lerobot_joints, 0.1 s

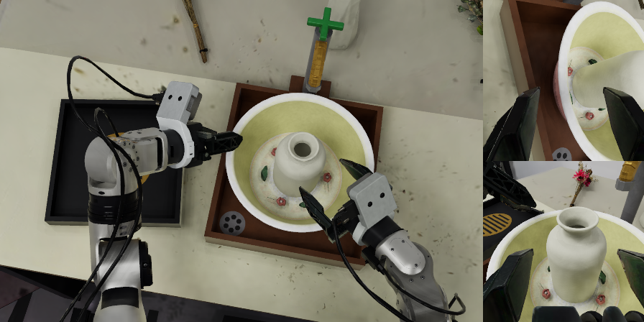R joints -33 -33 3 -25 36 49 22, 344 -52 150, 67 70 -27, 72 -70 -3, 70. L joints -64 29 16 24 -40 92 -9, 394 105 118, 52 -59 -62, -24 -80 56, 49. Camera 65 19 941, 34 6 -94, 18 -98 0
{"right_j1.pos": -32.9, "right_j2.pos": -32.5, "right_j3.pos": 3.2, "right_j4.pos": -25.0, "right_j5.pos": 35.8, "right_j6.pos": 48.8, "right_j7.pos": 21.8, "right_grip.pos": 86, "left_j1.pos": -64.0, "left_j2.pos": 28.8, "left_j3.pos": 15.7, "left_j4.pos": 24.1, "left_j5.pos": -40.2, "left_j6.pos": 92.2, "left_j7.pos": -9.2, "left_grip.pos": 60}

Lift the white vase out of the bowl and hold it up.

{"right_j1.pos": -33.5, "right_j2.pos": -32.3, "right_j3.pos": 4.1, "right_j4.pos": -24.8, "right_j5.pos": 35.1, "right_j6.pos": 48.1, "right_j7.pos": 21.5, "right_grip.pos": 85, "left_j1.pos": -68.1, "left_j2.pos": 27.1, "left_j3.pos": 18.1, "left_j4.pos": 32.8, "left_j5.pos": -41.2, "left_j6.pos": 92.6, "left_j7.pos": -2.0, "left_grip.pos": 60}
